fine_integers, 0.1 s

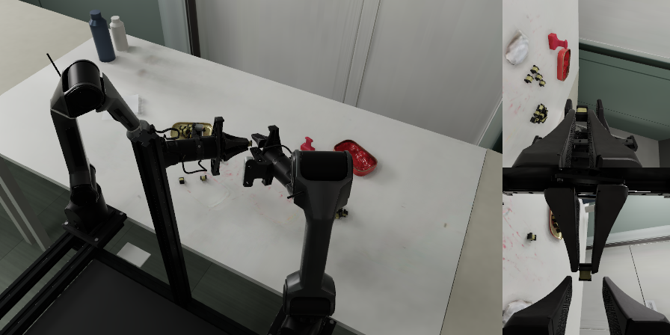R 323 -2 156, 52 84 -18, 26 5 96, 34. L 303 27 157, 74 -65 -18, 25 2 97, 12. Camera -400 -388 925, 60 33 -72, 49 -87 0
32295,-155,15587,8285,20992,18485,3362,30284,2702,15701,15446,8689,4884,1236

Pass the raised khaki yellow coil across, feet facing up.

32314,-159,15591,8300,20985,18477,3366,29214,3724,16109,17355,5560,7993,590
